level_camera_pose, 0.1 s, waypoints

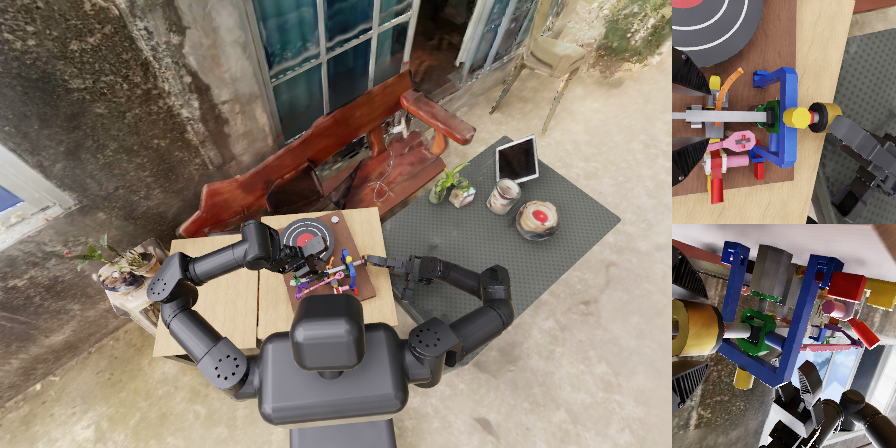R 96 1170 499, -97 -16 16, 10 -95 -31, 49. L -68 1120 441, 49 85 18, 33 1 -94, 36. Camera 1300, -2 87 49, 100 2 0
R524793375403484516510405469049 L483780360549585518533501406036

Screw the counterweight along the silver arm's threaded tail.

R524793375403484516510405469039 L483780360550585517533500405036
